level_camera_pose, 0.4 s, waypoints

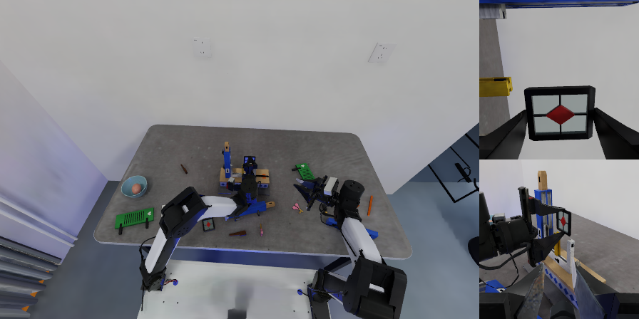R 233 648 417, -80 13 58, 59 4 81, 24. L 55 691 554, 4 -1 100, 0 -100 -1, 58. Camera 890, 1 77 64, 100 -1 0
R558662354420513558559504581024 L514673388504499600500400499058

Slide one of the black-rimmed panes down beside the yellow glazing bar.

L514675388504500600500400500017
